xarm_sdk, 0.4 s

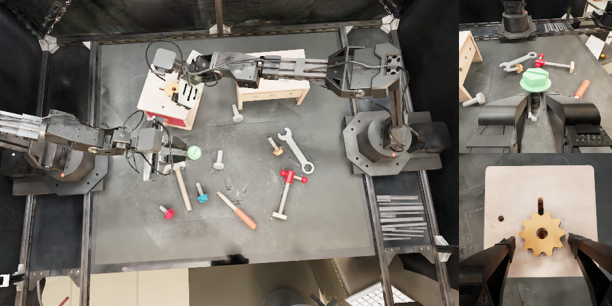R 166 131 133, 16 57 -80, 96 -27 0, 59. L -40 92 196, -10 -90 -43, -99 11 -1, 9. Camera -216 2 931, 23 -1 -97, -6 -100 0
right.set_servo_cartesian([166.3, 131.5, 133.3, 179.9, -36.4, 74.3])
right.set_gripper_position(844)
left.set_servo_cartesian([-39.7, 91.9, 195.8, -178.4, -64.3, -97.9])
left.set_gripper_position(133)

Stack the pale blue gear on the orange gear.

right.set_servo_cartesian([175.8, 41.9, 172.8, 179.8, -38.7, 75.5])
right.set_gripper_position(850)
left.set_servo_cartesian([-39.7, 91.9, 195.9, -178.4, -64.3, -97.9])
left.set_gripper_position(0)
